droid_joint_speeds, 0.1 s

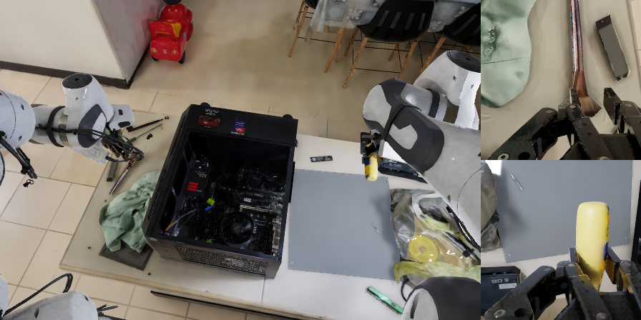R joints 18 3 -22 -120 9 122 -11, 549 -320 252, -1 13 -99, 1 99 13, 32. L joints 34 20 -21 -128 13 146 17, 536 428 74, 0 1 -100, 27 96 1, 31. Camera 56 -62 966, 51 10 -85, 19 -98 0

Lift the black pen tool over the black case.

[0.06, -0.01, 0.07, -0.29, 0.08, 0.30, 0.03, 1.00, -0.02, 0.12, -0.06, 0.37, 0.03, -0.30, 0.28, 0.58]
